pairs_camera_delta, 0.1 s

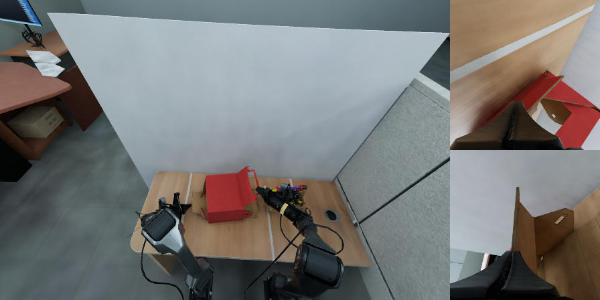R 158 182 845, -62 -40 67, 37 61 70, 2. L -186 282 931, 56 -6 83, -7 -100 -2, 0. Camera 924, 3 -69 -72

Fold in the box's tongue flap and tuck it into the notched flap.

R: position x=+0 y=+0 z=+0 rotation rx=+0.0 ry=-0.1 rz=+0.0 grip=-2 | L: position x=+10 y=-3 z=+7 rotation rx=+3.1 ry=+0.3 rz=-0.1
